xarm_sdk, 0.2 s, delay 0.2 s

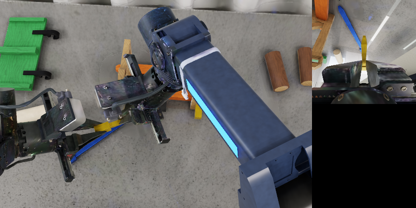R 392 66 137, -25 55 -79, -93 -36 5, 8. L 373 114 128, 30 -83 -47, 93 36 -4, 14. Camera 163 2 834, 35 1 -94, 2 -100 0
right.set_servo_cartesian([391.6, 65.8, 137.3, 176.5, 37.5, -71.1])
right.set_gripper_position(79)
left.set_servo_cartesian([372.6, 114.3, 127.9, -175.1, 61.9, 115.4])
left.set_gripper_position(139)

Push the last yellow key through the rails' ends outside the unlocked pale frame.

right.set_servo_cartesian([391.0, 65.9, 136.5, 176.1, 37.2, -71.4])
right.set_gripper_position(259)
left.set_servo_cartesian([373.7, 115.1, 128.0, -175.5, 61.8, 115.2])
left.set_gripper_position(0)
